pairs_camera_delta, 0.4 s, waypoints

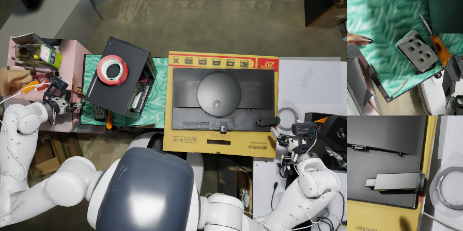R 448 38 894, -11 -76 64, 99 -14 1, 120. L -433 -72 1010, 44 -34 83, 84 49 -24, 70. Camera 1182, -2 -6 -100

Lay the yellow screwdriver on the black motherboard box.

L: position x=+23 y=+47 z=+60 rotation rx=+1.3 ry=-0.5 rz=-12.0 grip=-19
